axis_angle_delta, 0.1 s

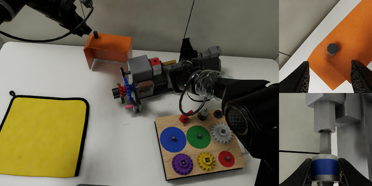R 504 -211 121, 77 -31 -55, -62 -22 -75, 26. L 537 161 217, 37 -44 -82, -77 -64 -1, 39. Camera 6 -54 708, 51 3 -86, 6 -100 0

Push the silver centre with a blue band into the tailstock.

right position: 0.2 -0.2 -0.1; rotation: -0.66 -0.35 -0.67 1.6; gripper: 0.0
left position: 0.0 0.0 0.0; rotation: -0.81 0.00 0.59 0.1
